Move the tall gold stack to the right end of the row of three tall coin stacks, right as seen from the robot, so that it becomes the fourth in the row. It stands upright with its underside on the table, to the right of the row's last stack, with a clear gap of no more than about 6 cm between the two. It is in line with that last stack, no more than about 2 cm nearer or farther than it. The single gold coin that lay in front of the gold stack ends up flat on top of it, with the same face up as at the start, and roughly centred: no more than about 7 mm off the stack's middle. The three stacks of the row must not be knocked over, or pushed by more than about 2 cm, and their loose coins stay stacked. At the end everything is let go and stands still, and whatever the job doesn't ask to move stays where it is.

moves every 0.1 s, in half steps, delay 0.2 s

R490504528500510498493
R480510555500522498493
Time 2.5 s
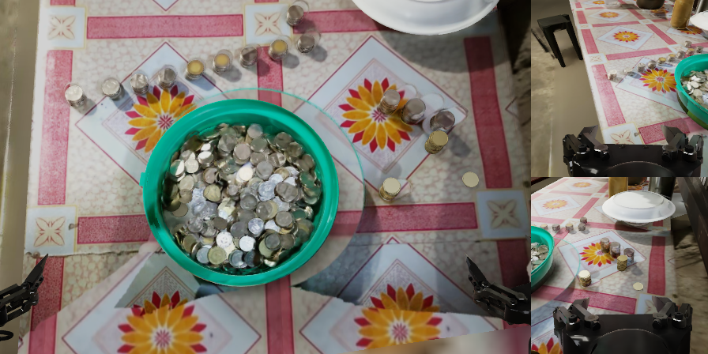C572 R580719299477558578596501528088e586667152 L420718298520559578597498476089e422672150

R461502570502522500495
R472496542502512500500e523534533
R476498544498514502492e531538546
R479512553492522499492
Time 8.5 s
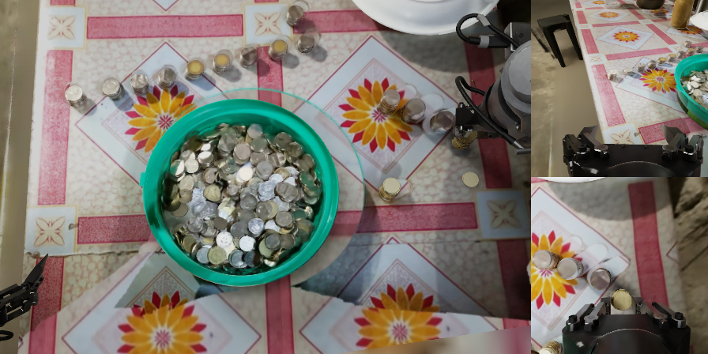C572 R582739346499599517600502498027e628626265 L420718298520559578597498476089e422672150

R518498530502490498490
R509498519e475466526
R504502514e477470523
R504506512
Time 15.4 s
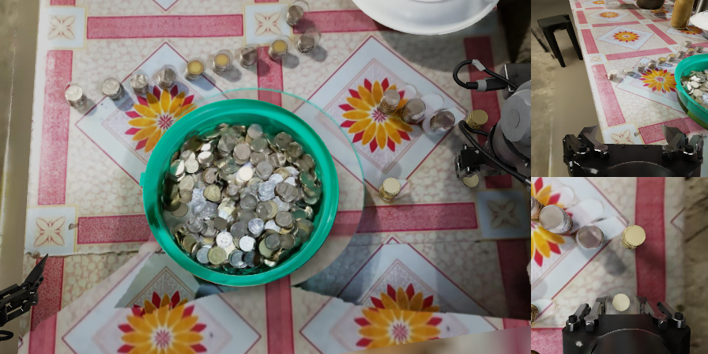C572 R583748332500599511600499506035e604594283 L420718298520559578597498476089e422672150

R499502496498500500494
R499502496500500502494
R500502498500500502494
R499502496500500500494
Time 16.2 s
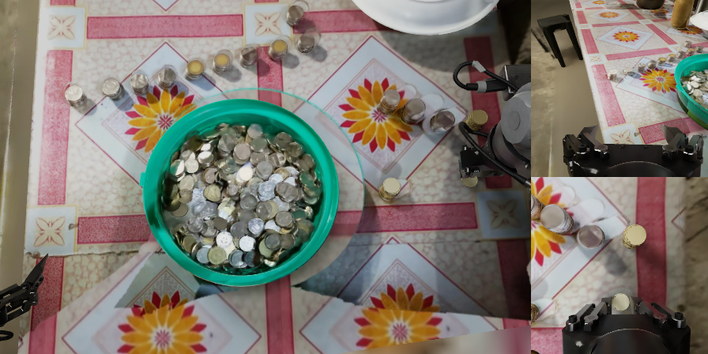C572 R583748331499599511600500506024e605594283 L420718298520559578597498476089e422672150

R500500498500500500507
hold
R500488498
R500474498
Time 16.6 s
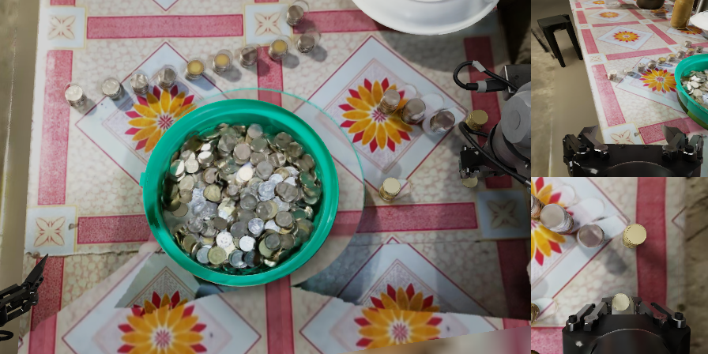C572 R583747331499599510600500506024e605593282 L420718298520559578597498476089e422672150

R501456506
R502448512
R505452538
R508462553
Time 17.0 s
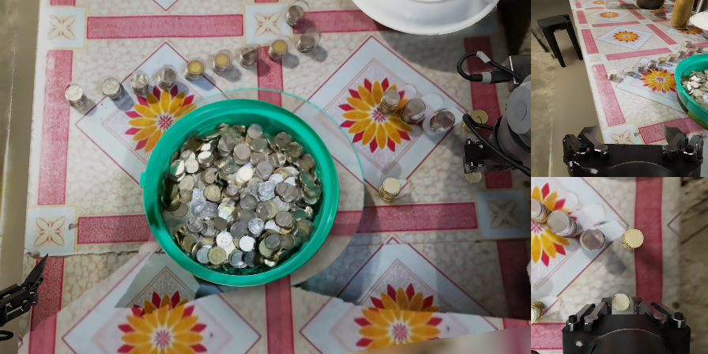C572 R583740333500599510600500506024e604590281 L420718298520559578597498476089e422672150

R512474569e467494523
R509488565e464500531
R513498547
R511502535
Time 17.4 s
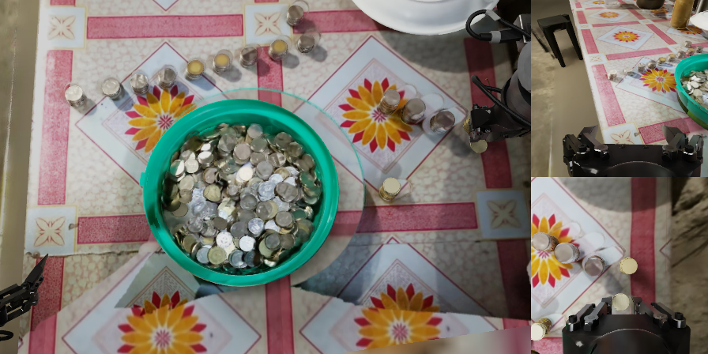C572 R585734345499599510600500506024e600588283 L420718298520559578597498476089e422672150

R505502534
R504504530e471504524
R503504522e467500523
R508504515
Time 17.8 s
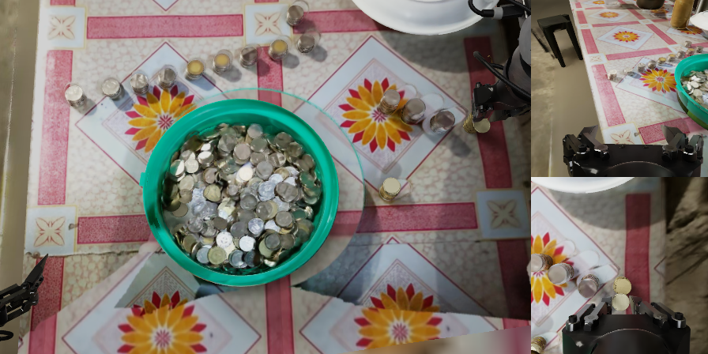C572 R585735350499599510600501506024e597589286 L420718298520559578597498476089e422672150

R507506509
R503510508
R501512506e478504515
R501512506e476504517
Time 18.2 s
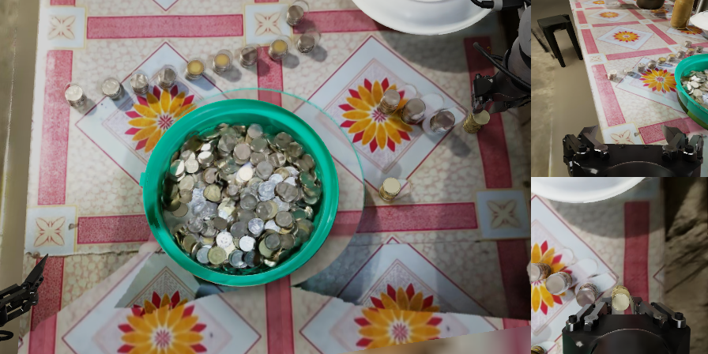C572 R586736353500599511600500506024e593589289 L420718298520559578597498476089e422672150

R505510503
R504510499
R502506500
hold
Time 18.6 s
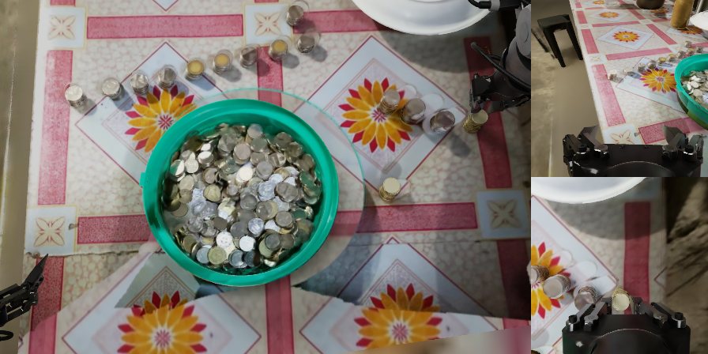C572 R586738354499599510600500506024e590590291 L420718298520559578597498476089e422672150

hold
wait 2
R500500500498500500515
R500500500498500500515
R500500500500500498511
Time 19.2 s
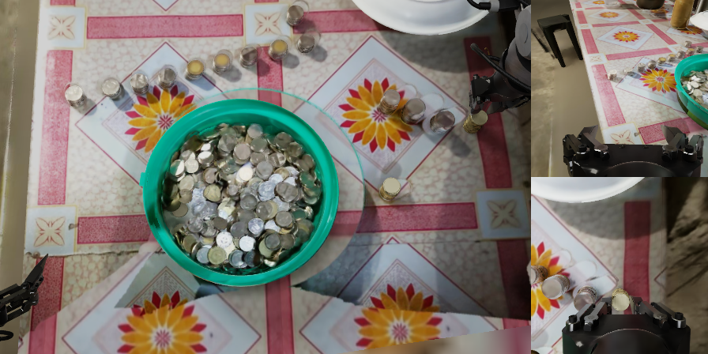C572 R586738354499600510600500506031e590590291 L420718298520559578597498476089e422672150

hold
hold
hold
hold
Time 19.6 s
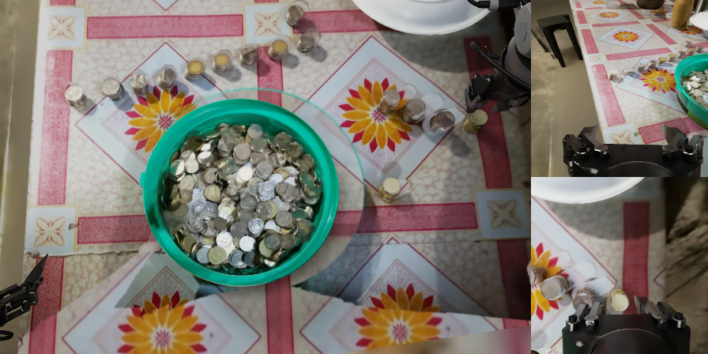C572 R586738354500600510600499506038e590590292 L420718298520559578597498476089e422672150

R499484496502500502500
R499466496506500501500
R501452482506500501500
R501448465506500501500
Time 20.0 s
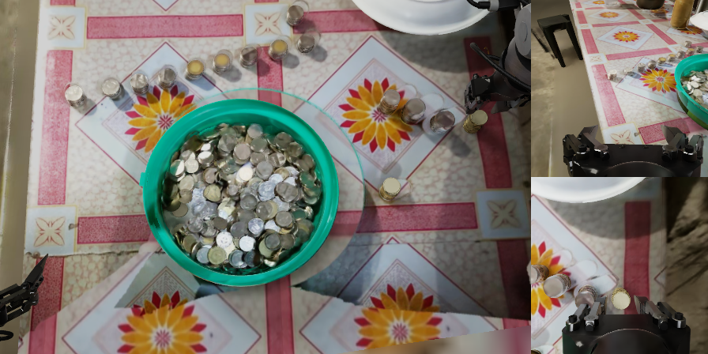C572 R586734353500599512600500506038e591586288 L420718298520559578597498476089e422672150

R500458458506500501500
R498470454506500501500
R500486468
R500496486
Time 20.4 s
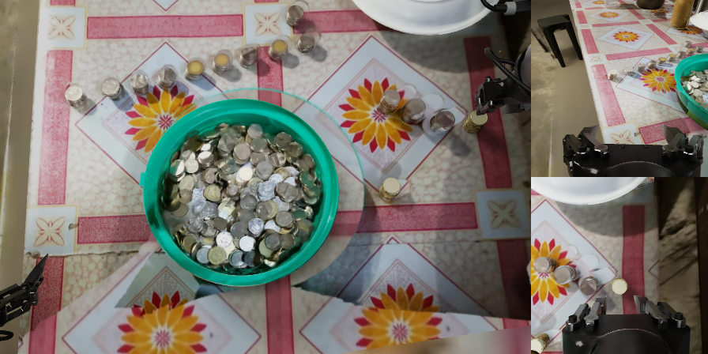C572 R586726346499599517600500506038e594579281 L420718298520559578597498476089e422672150

hold
hold
hold
hold
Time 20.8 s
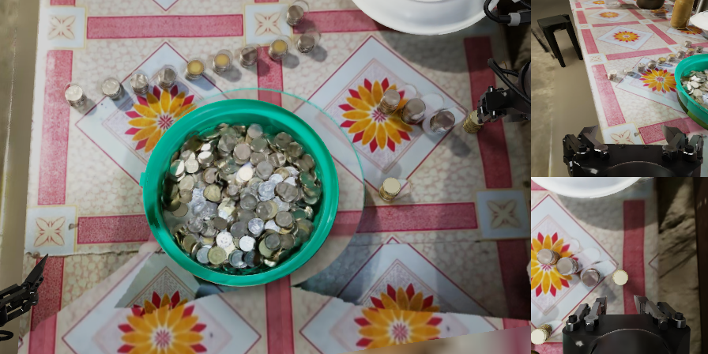C572 R586725345499599517600500506038e595578279 L420718298520559578597498476089e422672150

hold
hold
hold
hold
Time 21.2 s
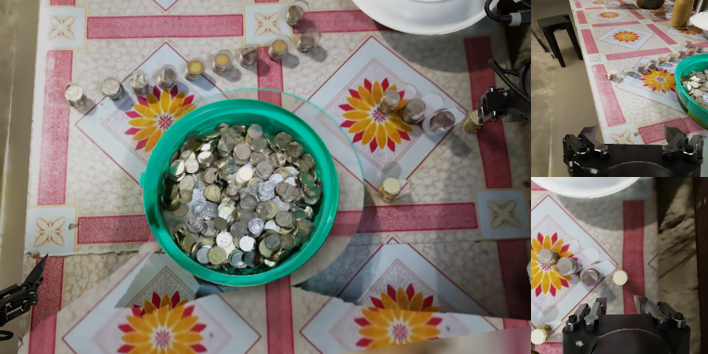C572 R586725345499599517600500506038e595578279 L420718298520559578597498476089e422672150

hold
hold
hold
hold
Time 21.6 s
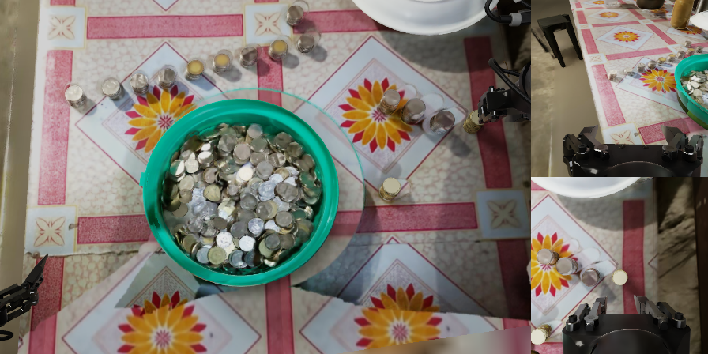C572 R586725345499599517600500506038e595578279 L420718298520559578597498476089e422672150

hold
hold
hold
hold
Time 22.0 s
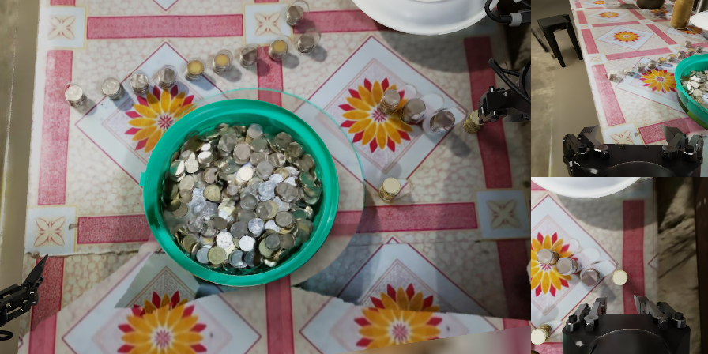C572 R586725345499599517600500506038e595578279 L420718298520559578597498476089e422672150

done
